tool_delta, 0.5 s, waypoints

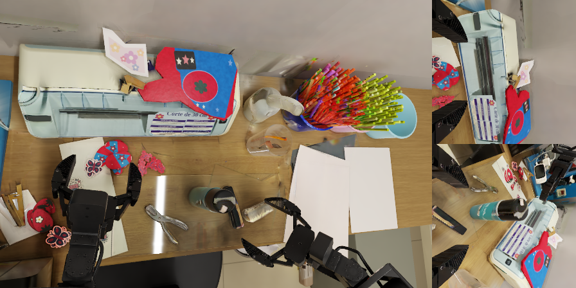R 327 693 -81, -63 64 43, 57 0 82, 105. L -18 674 56, 11 56 82, 99 -2 -12, 105. Camera 842, 32 94 13, 95 -32 0

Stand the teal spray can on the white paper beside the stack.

R506492507503500497500
